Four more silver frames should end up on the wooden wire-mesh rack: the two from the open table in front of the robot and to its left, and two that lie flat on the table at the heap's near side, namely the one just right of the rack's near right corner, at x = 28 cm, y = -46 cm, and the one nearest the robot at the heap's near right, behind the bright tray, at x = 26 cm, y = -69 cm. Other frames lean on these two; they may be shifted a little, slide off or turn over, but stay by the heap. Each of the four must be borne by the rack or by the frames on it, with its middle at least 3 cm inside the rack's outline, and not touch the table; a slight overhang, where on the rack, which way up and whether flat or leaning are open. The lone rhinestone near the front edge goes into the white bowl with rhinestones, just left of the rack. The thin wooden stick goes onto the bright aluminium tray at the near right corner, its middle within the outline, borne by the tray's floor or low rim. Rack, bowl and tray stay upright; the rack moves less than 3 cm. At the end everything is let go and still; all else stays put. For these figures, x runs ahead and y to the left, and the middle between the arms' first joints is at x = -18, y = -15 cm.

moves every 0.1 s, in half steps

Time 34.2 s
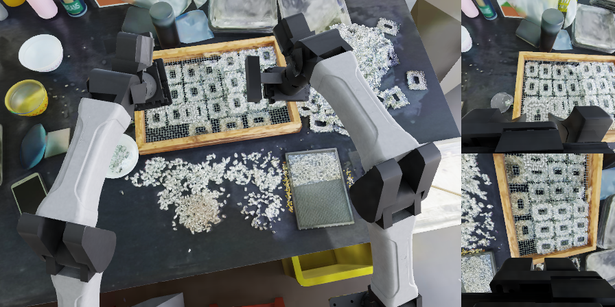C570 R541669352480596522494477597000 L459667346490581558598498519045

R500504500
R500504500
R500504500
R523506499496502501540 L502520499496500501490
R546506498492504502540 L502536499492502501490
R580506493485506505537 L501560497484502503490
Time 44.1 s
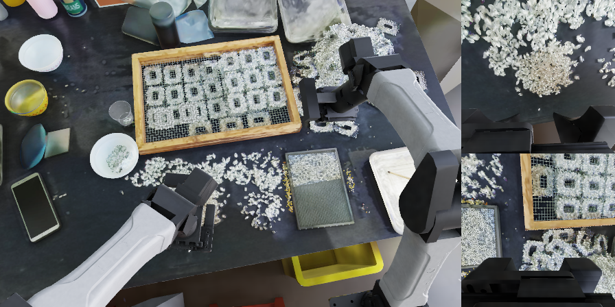C570 R571681346478596516489481598030 L479687260496600500600504492074

L504498494
L498504494
L497502497
hold
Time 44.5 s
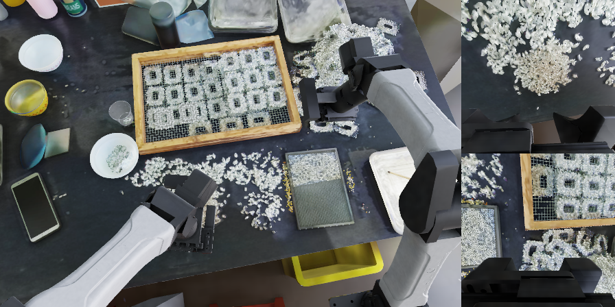C570 R571681346478596516489481598030 L479687260497600500600503493074

hold
hold
R498510501 L502508499501500502460
R496514501 L504514499499500503460
R496516499 L504516499499500503466
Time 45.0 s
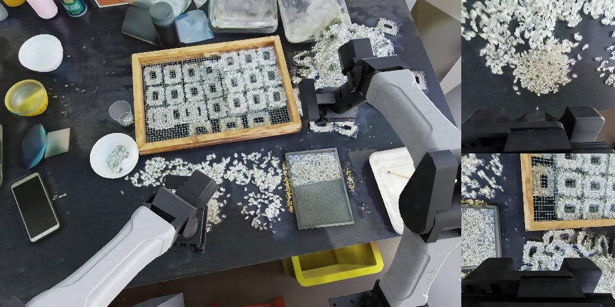C570 R571682346478596516489481598030 L479687259497600500600503492029

R498516501 L502518499499500503487
R500518500 L500522500499500503506
R501516502 L497524499
R501518502 L497526499
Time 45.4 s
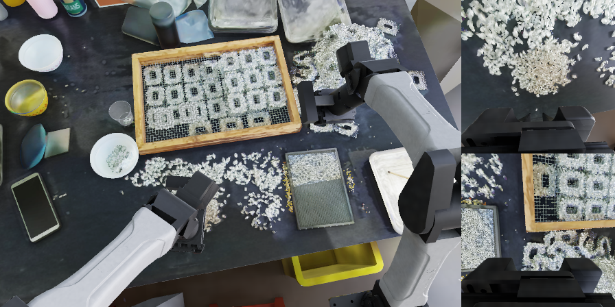C570 R570684346478596516488481597030 L480689259498600501600502492026

R501520502 L497526499
R501522502 L498528501
R502520499 L498524501
R502518499 L497522499
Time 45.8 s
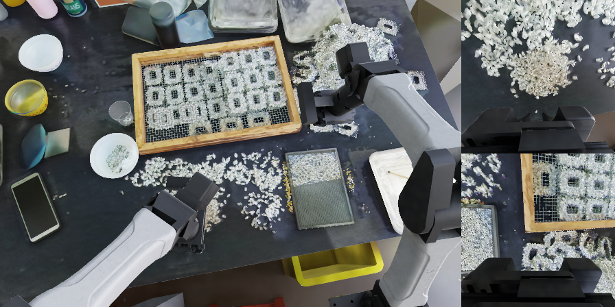C570 R570684346478596517488480597030 L480690260498600502600502492026

R502516499 L497520497495500504500
R502514499 L496520495495500504500
R502514499 L496520495493500504500
R501514497 L496520495493500504500
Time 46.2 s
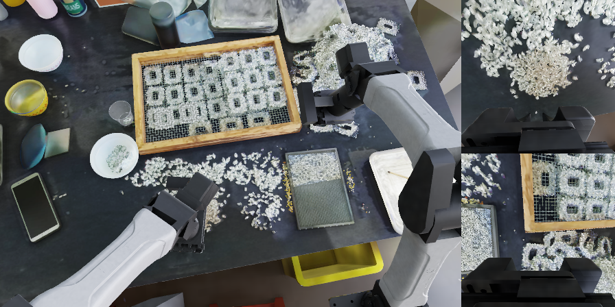C570 R570685346478596517488480597030 L480690260498600501600502492026

R501514497 L497518497495500504500
R501514497 L497512499
R501514497 L498504501
R501512497
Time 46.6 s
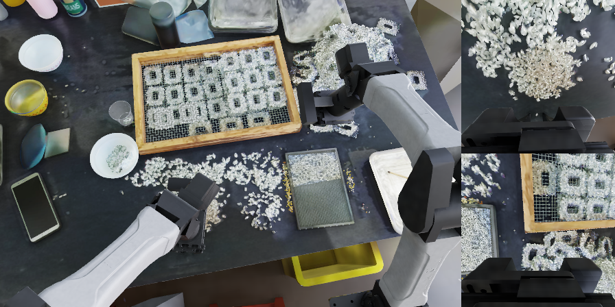C570 R570685346478596517488480597030 L479692259497600500600503492026

R501510497
R502504499
hold
hold
hold
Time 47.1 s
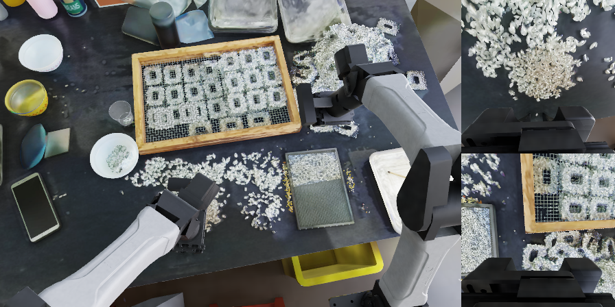C570 R570686346478596516489481598030 L479692259497600500600503492026

R500498500498502501471 L500502500501500502474
R500498500498502501471 L500502500501500502474
R500498500500500500485 L496502499499500503487
R500498500500500500487 L496496499
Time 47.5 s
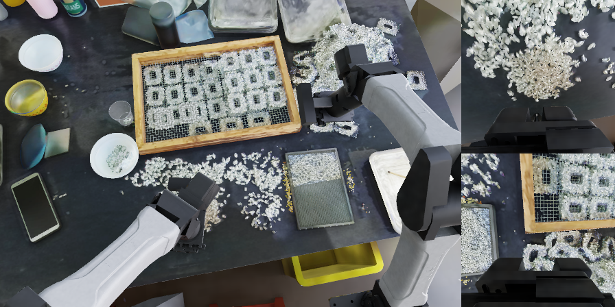C570 R570686346478596516489481598014 L480692259498600500600502493001

R500498500500500500487 L496496499
R500498500500500500487 L494496500
L494496500
L494496500
L496496499
L496496499
L496496499
L496496499
L496496499
L497496499
L497496499
L497496499
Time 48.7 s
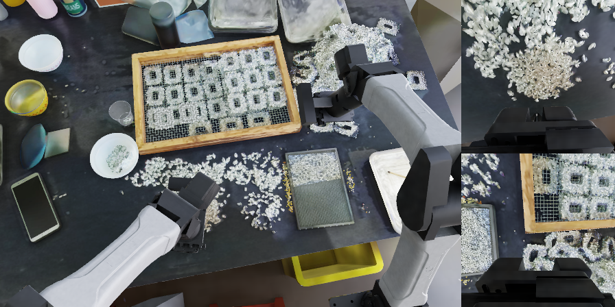C570 R570686346478596516489481598014 L480692259498600499600502493001

L498496501
L499496503
L499496503
L501496504
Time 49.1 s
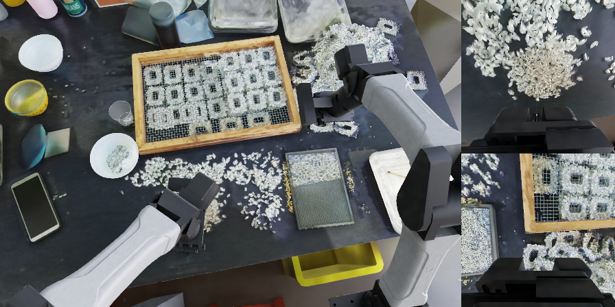C570 R570686346478596516489481598014 L480692259497600498600503493001

L501498504
L502498506
L501498504
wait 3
R501488502 L500484500
R501478502 L500472500
R497468503 L494444508
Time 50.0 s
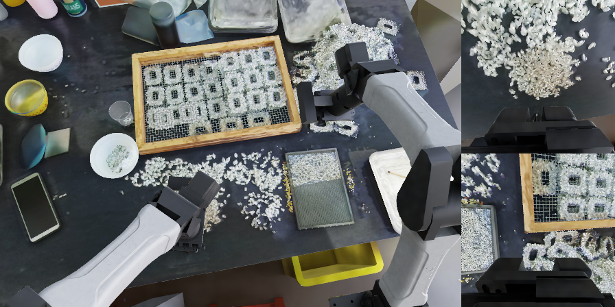C570 R570685346478596516489481598014 L480690259497600498600503493001

R494464500 L489424512
R475458500 L478404522
R452454501 L466392526
R456466500 L469416514
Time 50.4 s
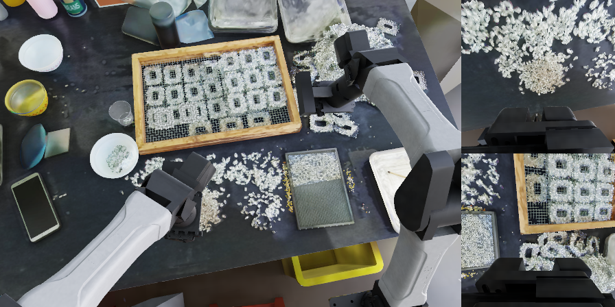C570 R568678348478596518490480597014 L479680265497600499600503494001

R470486493 L476446497
R495508485492500501490 L483474480498506501499
R508514485491502499490 L489484480
R508512491494502500490 L494486489
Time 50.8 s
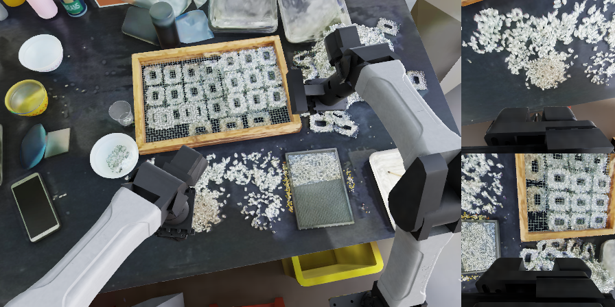C570 R563676348477596517488480597014 L476674265497600498600503493001

R506508494 L498492494
R505504496
R504504499 L501508497
L501508497
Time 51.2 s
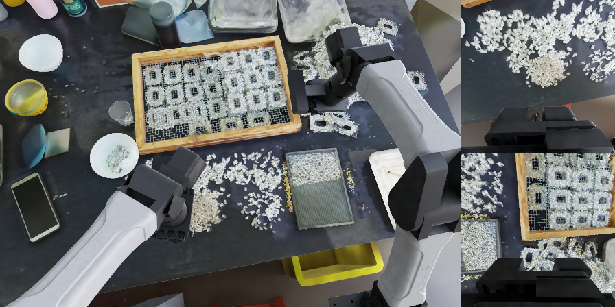C570 R564676348478596516489481598014 L475673264497600499600503492001

L503506501
L503504503
L506504504
L506502504
L506502504
L504502505
L504502505
L504502505
L503502503
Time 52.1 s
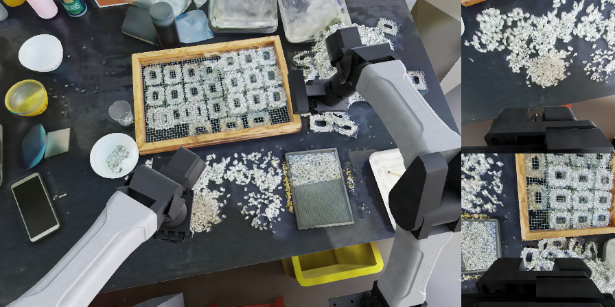C570 R564676348478596516489481598014 L475673264497600499600503492001

L503502503
L503502503
hold
hold
